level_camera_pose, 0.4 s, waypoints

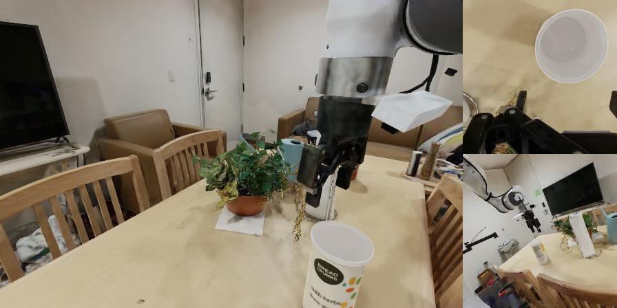R 164 206 328, 0 100 1, -81 1 -59, 87. Camera 443, 0 36 93, 100 1 0
R541552332500600501419501441087

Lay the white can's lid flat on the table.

R537555331500600500420500441088
